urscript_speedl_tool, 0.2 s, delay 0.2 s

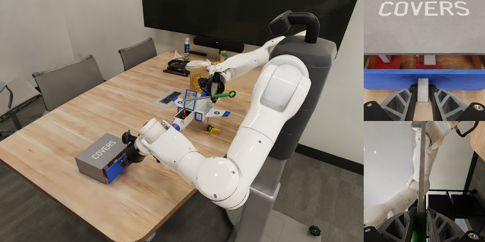R 137 472 880, -24 0 -97, 0 100 0, 14. L -227 685 706, -57 77 30, 47 0 88, 12. Camera 744, 0 56 83, 100 0 0

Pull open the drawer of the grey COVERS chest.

speedl(in_tool([0.000, 0.000, 0.000, 0.00, 0.00, 0.00]), a=5) # right
rq_move(255) # right
speedl(in_tool([-0.069, 0.000, -0.058, 0.00, 0.00, 0.00]), a=5) # left
rq_move(255) # left
